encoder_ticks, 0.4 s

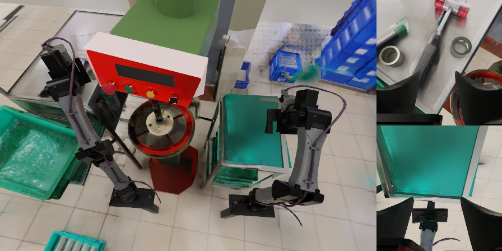R joints -10 85 111 -88 -4 -10, 269 -351 307, 48 0 -88, 2 -100 1, 87. L joints 29 112 149 -64 -1 -1, 417 548 412, 77 45 -45, 51 -86 1, 63. Camera -126 21 976, 51 2 -86, 6 -100 1
1934,3011,3310,1046,1997,1931,87,2382,3323,3741,1325,2041,2039,63

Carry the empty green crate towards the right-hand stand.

1934,3011,3310,1046,1997,1931,87,2457,3242,3627,1322,2047,2032,63
